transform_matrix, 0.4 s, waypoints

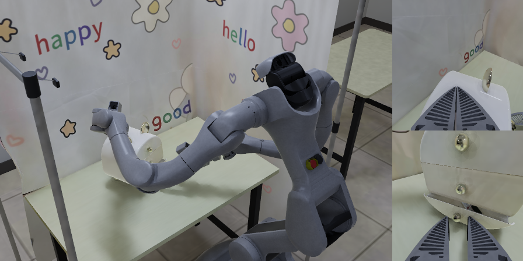R 471 171 53, 60 60 -53, 71 -71 1, 42. L 620 243 250, 52 -55 -65, -73 -69 -1, 0. Camera -794 1015 1332, 63 -53 -56, -64 -77 0
right matrix: 0.371 0.708 0.601 0.471 0.379 -0.707 0.597 0.171 0.848 0.006 -0.531 0.053; gripper: 0.042
left matrix: 0.445 -0.727 0.523 0.620 -0.479 -0.686 -0.547 0.243 0.757 -0.007 -0.654 0.250; gripper: 0.000

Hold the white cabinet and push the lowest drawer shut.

right matrix: 0.378 0.707 0.597 0.487 0.377 -0.707 0.599 0.177 0.846 -0.001 -0.534 0.057
left matrix: 0.452 -0.727 0.517 0.619 -0.479 -0.687 -0.547 0.243 0.753 -0.001 -0.658 0.255; gripper: 0.013
